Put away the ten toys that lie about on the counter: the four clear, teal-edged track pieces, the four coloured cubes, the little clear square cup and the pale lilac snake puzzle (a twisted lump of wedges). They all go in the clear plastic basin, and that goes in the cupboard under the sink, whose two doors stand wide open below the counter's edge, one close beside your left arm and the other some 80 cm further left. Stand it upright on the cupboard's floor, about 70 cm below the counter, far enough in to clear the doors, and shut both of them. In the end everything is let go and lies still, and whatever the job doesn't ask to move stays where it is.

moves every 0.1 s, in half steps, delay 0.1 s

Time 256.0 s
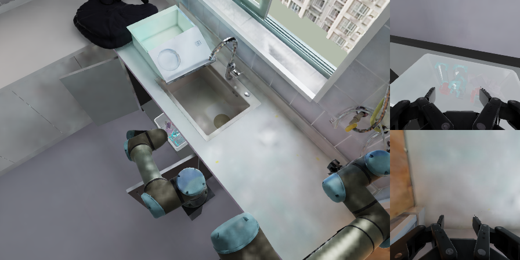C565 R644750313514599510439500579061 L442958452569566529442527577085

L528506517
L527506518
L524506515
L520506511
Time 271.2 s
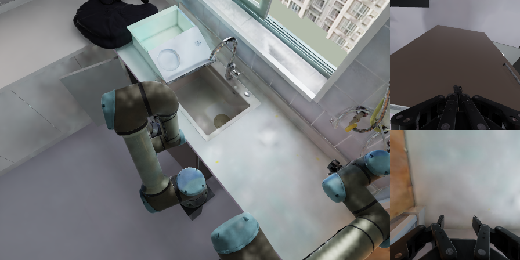C565 R644750313514599510439500579061 L465827402542584536425510565001

L504502507
L504502507
L503502506501502501500
L503502506
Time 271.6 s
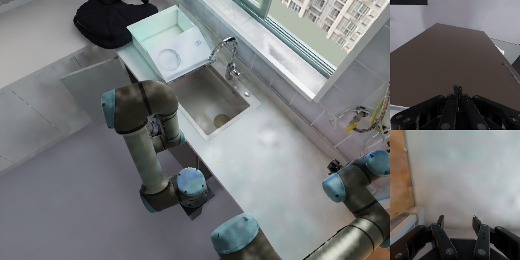C565 R644750313514599510439500579061 L466827403542583536426509567001

L503502506503502500500
L503502506
L503502506503502500500
L501502504
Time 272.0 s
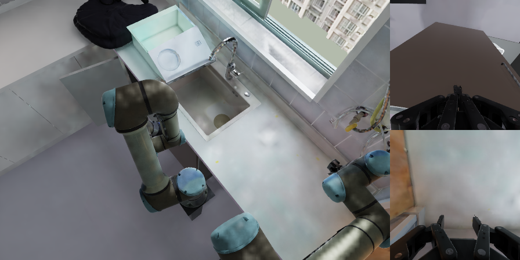C565 R644750313514599510439500579061 L466827404543582537426508567001

L503502506
L501504504503502500500
L503502506
L504502504
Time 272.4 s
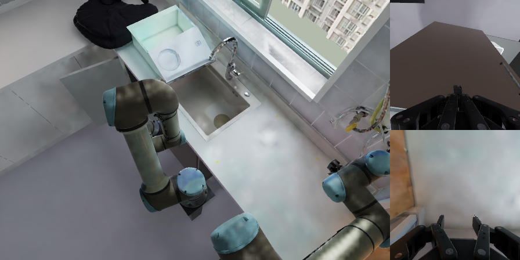C565 R644750313514599510439500579061 L467827405543582538427507568001

L503502506
L500502503
hold
hold
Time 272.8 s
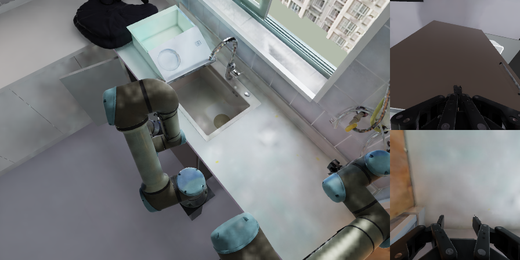C565 R644750313514599510439500579061 L467827406543582538427506569001

hold
L490504510
L461510540497490506500
L419516580494478511500
L376518619492464517500
L339512645490456519500
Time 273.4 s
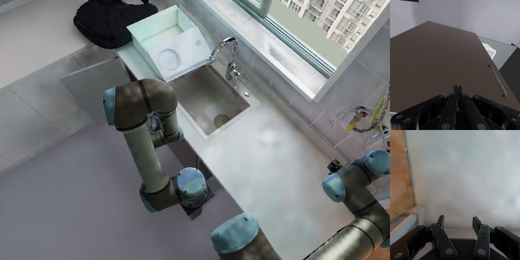C565 R644750313514599510439500579061 L458829415536584540422504562001

L312498661492448520500
L296478661493444521500
L287458655497440523500
L291442637499440521500
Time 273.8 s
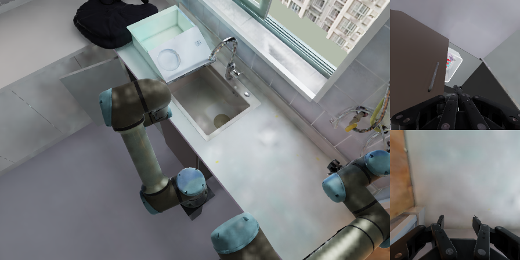C565 R644750313514599510439500579061 L424828444511589543406495534001

L306432616502444518500
L334430590502452516500
L372440565503462511500
L420460539502476507500
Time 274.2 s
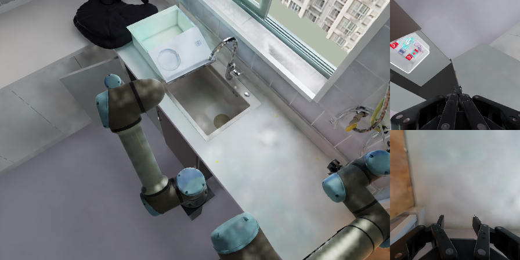C565 R644750313514599510439500579061 L390815464485589543401483501001

L466484515500490503500
L492498503
hold
hold
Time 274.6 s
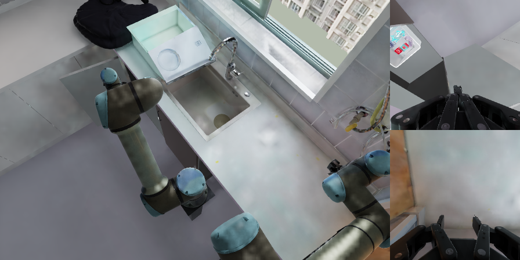C565 R644750313514599510439500579061 L383812468480588542402481493001

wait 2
L497500506
L488500521503496500500
L472500546506490497500
L457500570508482494500
L447498588508478491500
L440498601511474491500
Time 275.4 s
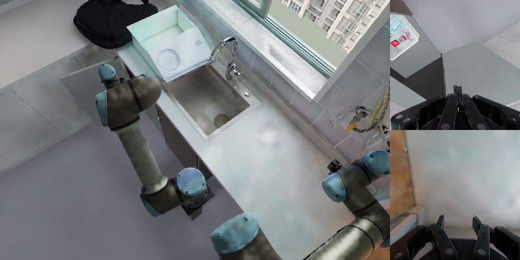C565 R644750313514599510439500579061 L377812477479587544402484486001

L434500611511472491500
L429502613513470490500
L428500614514468489500
L432500607515468487500
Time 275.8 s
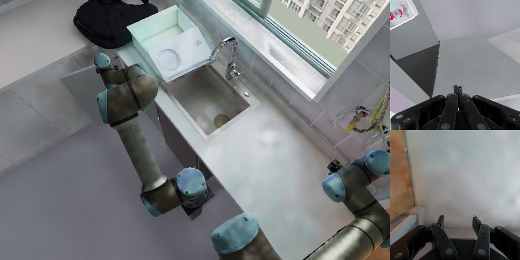C565 R644750313514599510439500579061 L364811500476585547407493465001

L435498601515468487500
L439500591515468487500
L444500580515470487500
L451500567514472489500
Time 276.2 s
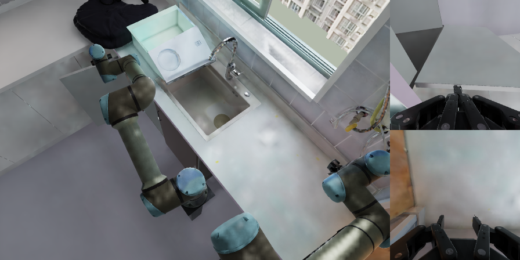C565 R644750313514599510439500579061 L353811515473582550414503449001

L460500553514474489500
L468500541513476490500
L475500531510482490500
L482500521507486493500
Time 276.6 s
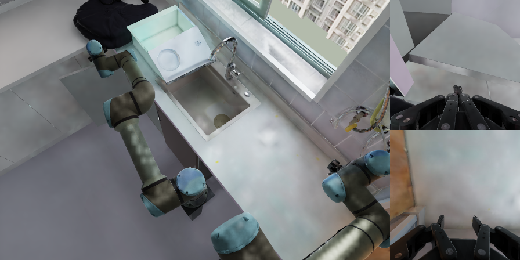C565 R644750313514599510439500579061 L346811525470580552424513437001

L489500511504492496500
L496502504
hold
hold
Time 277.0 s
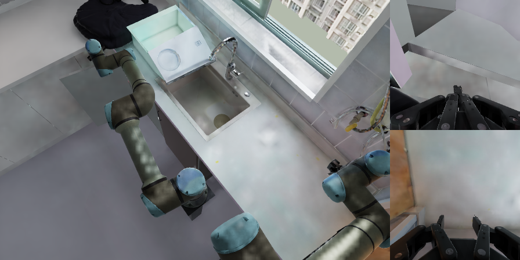C565 R644750313514599510439500579061 L344811527470579553427517433001

hold
hold
L500514500
L500526500
L500534500
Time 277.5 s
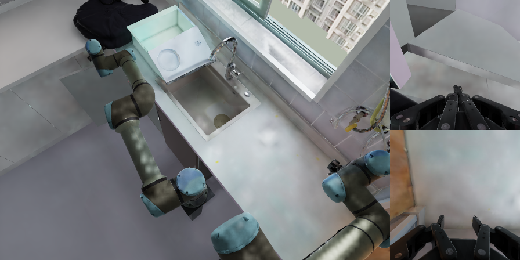C565 R644750313514599510439500579061 L344812527470580553427517433001

L500530500
L500530500
L500520500
L500518500
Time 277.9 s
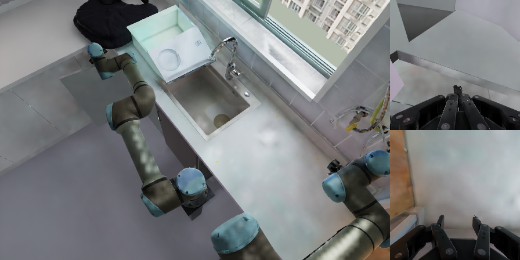C565 R644750313514599510439500579061 L344818527470580553427517433001

L499516501
L500518500
L501512499
L503508494
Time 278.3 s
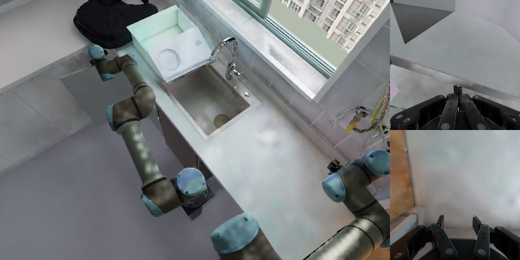C565 R644750313514599510439500579061 L344821527470580553427517433001

L504502496
L503494497
L503492494
L503492494
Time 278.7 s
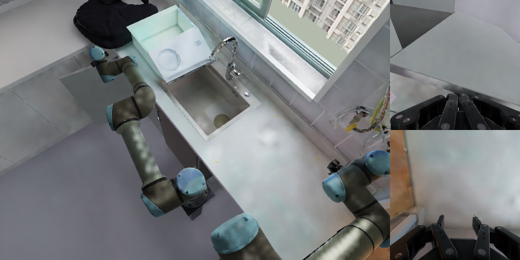C565 R644750313514599510439500579061 L345823526470580552427517433001

L503492491500502500500
L501494493499504499500
L500492492499506499500
L501494490497506497500
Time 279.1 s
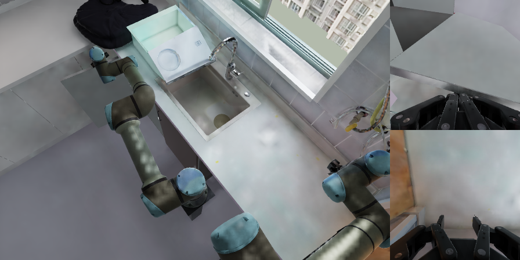C565 R644750313514599510439500579061 L346823524471580552427517434001

L500492489497508497500
L501492487497508497500
L501494484497508497500
L504492482497510497500
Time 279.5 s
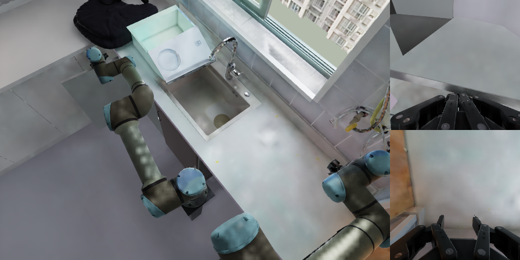C565 R644750313514599510439500579061 L346823522475582552424517437001

L503494480496512496500
L504494476496514496500
L505494474496512496500
L510492470494514497500
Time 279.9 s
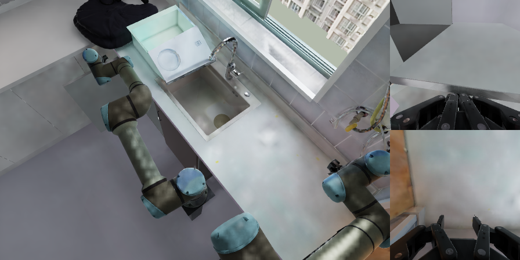C565 R644750313514599510439500579061 L347823518481584551420517443001

L510494470494516497500
L511494469494520497500
L510496473496518496500
L512494473497518497500
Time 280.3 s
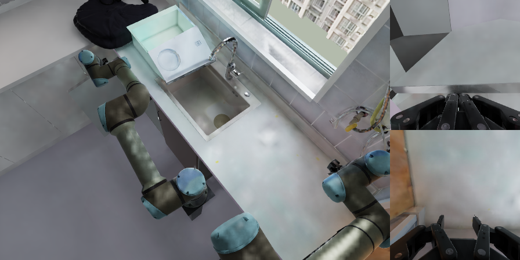C565 R644750313514599510439500579061 L349823513488586550415517451001

L512494473497516497500
L515492470496518499500
L514494474496516499500
L515494476499518499500
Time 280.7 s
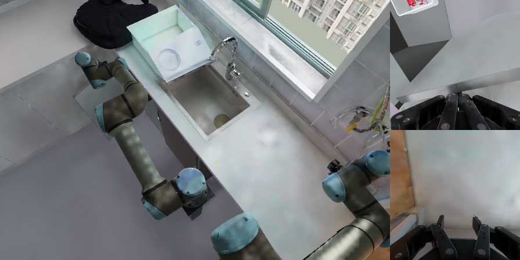C565 R644750313514599510439500579061 L351823508495587548410517460001

L515496476499516499500
L518494473499518499500
L517494477499516499500
L518494479500516500500
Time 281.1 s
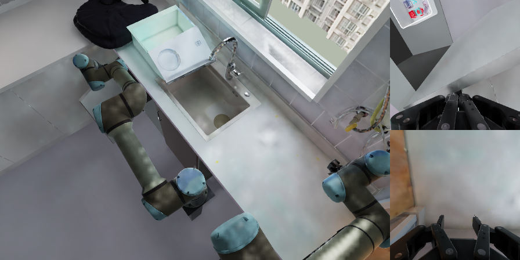C565 R644750313514599510439500579061 L355824503501588547407518469001

L520494477500514500500
L522494477501516501500
L520494480503514500500
L521494481503516500500
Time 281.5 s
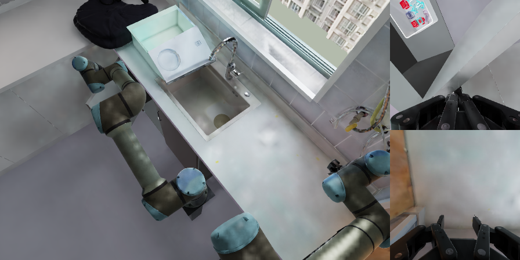C565 R644750313514599510439500579061 L358824499506588547404518478001

L521492481503516500500
L525492480503518500500
L522494483503516500500
L524494484503514500500
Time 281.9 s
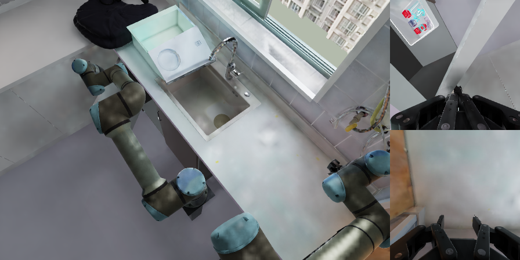C565 R644750313514599510439500579061 L363824495511588547402519488001

L524494484503514500500
L528494483504514501500
L525494486504514501500
L525494488506514500500
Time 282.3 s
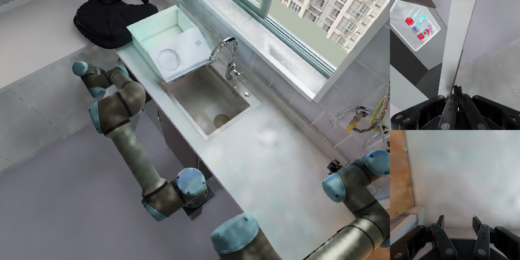C565 R644750313514599510439500579061 L367824492516587547402519497001

L527492490506514500500
L530494487506516500500
L525494488506514500500
L527494490506516500500
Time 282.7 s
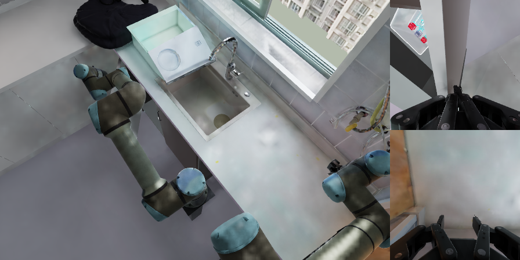C565 R644750313514599510439500579061 L373824489521585548402519508001

L528494491507516498500
L530494490507516498500
L528494491507514498500
L528494491507514498500
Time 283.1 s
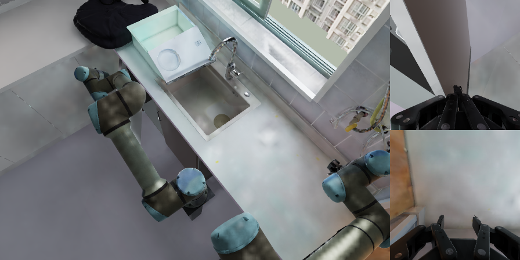C565 R644750313514599510439500579061 L377824488526583549404520517001

L528494494510516498500
L532494495510516498500
L528494494510514498500
L530494495508514497500
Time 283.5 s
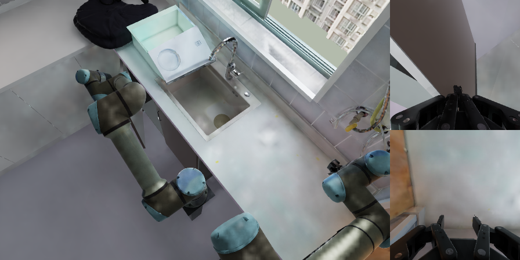C565 R644750313514599510439500579061 L383825486532580550406520528001

L531494500508514497500
L533496498508514497500
L530496498508512497500
L531494500508514497500
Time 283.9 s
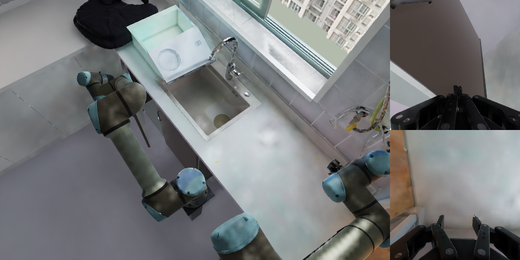C565 R644750313514599510439500579061 L388825485538577551409521536001

L533494501508514497500
L534496500508514494500
L533496501508512494500
L527498501507510496500
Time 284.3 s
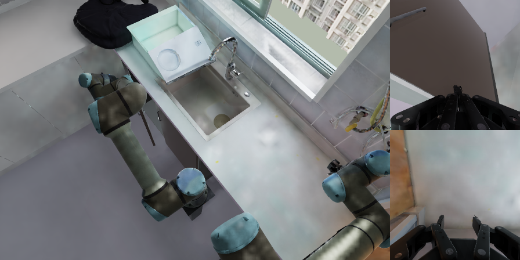C565 R644750313514599510439500579061 L394824485544574552413521544001

L524502501506510497500
L524502504506508497500
L523502503507508496500
L520500503506508497500
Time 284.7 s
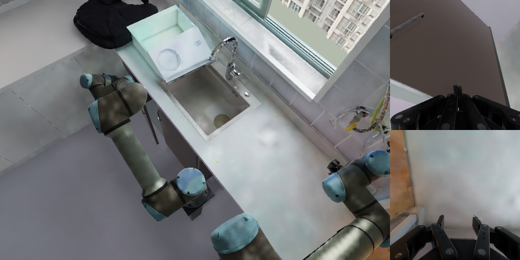C565 R644750313514599510439500579061 L398824486548570552416521550001

L518500501506508497500
L513500501503506497500
L513500501
L511502503503504497500
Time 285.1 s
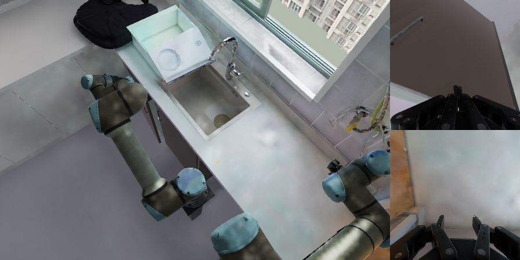C565 R644750313514599510439500579061 L401824486552568552418521554001

L513500501
L510498504504504499500
L510500501503504497500
L510498504504504499500
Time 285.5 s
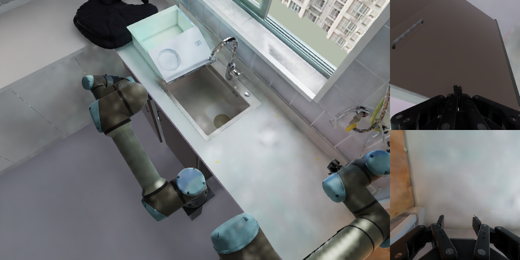C565 R644750313514599510439500579061 L403824486554567552420522556001

L509500503503504497500
L507500501
L507500501
L507500501501502499500
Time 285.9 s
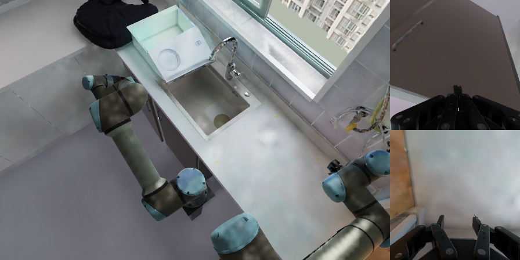C565 R644750313514599510439500579061 L404824487556565552421522558001

L507498501
L507498501503504500500
L507500501
L507498501503504500500
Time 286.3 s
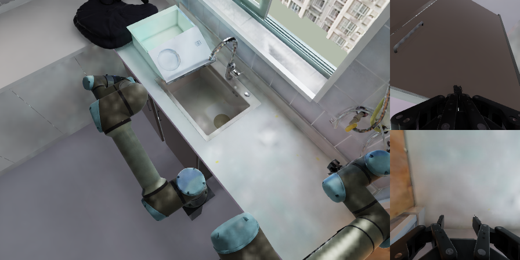C565 R644750313514599510439500579061 L405824487557564551422522559001

L507498501
L507500501503504497500
L506500503
L506500503
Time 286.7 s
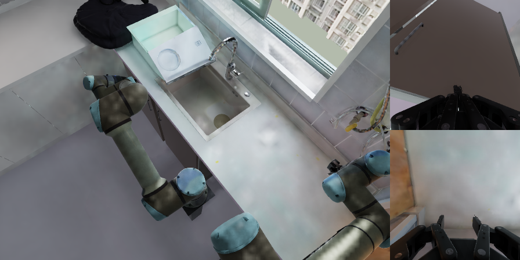C565 R644750313514599510439500579061 L406824487558563551423522560001

hold
hold
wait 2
L490490485501502504500
L460466444500504517500
